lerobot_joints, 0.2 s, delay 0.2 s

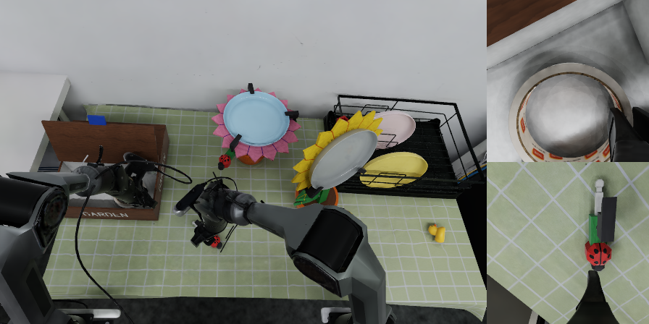R joints 55 120 -75 -4 48 8, 234 6 92, 1 0 -100, 74 -68 1, 48. L joints -11 116 -49 -17 16 29, 335 216 51, 18 -10 -98, -47 -88 0, 8. Camera 5 -2 893, 47 -7 -88, -1 -100 8
{"right_j1.pos": 54.6, "right_j2.pos": 119.9, "right_j3.pos": -74.5, "right_j4.pos": -3.8, "right_j5.pos": 47.8, "right_j6.pos": 8.1, "right_grip.pos": 48, "left_j1.pos": -11.2, "left_j2.pos": 115.6, "left_j3.pos": -49.1, "left_j4.pos": -16.9, "left_j5.pos": 16.0, "left_j6.pos": 29.1, "left_grip.pos": 8}

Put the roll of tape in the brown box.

{"right_j1.pos": 55.4, "right_j2.pos": 120.7, "right_j3.pos": -72.7, "right_j4.pos": -3.0, "right_j5.pos": 45.9, "right_j6.pos": 6.5, "right_grip.pos": 49, "left_j1.pos": -10.9, "left_j2.pos": 115.7, "left_j3.pos": -48.1, "left_j4.pos": -17.3, "left_j5.pos": 14.8, "left_j6.pos": 28.7, "left_grip.pos": 0}
